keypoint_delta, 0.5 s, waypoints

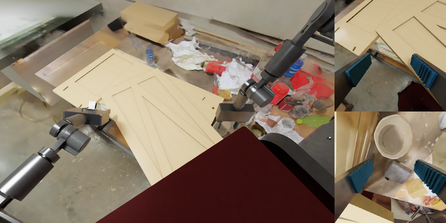R 314 731 386, 5 100 -3, 100 -5 -6, 74. L -317 638 418, -1 73 69, 99 8 -8, 74. Base. Head -31 57. Camera 844, 1 84 55, 100 -1 0

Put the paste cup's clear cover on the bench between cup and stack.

R500470500496501502504499498 L500500500496499501505500500 B500500500 E500500
